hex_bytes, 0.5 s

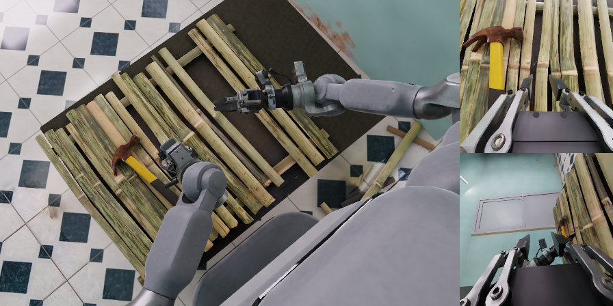R -31 961 371, -99 1 -12, 1 100 2, 48. L -165 1105 275, -38 82 43, 75 0 66, 35. Camera 1157, 0 97 24, 100 0 0

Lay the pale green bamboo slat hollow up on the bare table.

80F7F57E082580182775B7F181582D800800800981
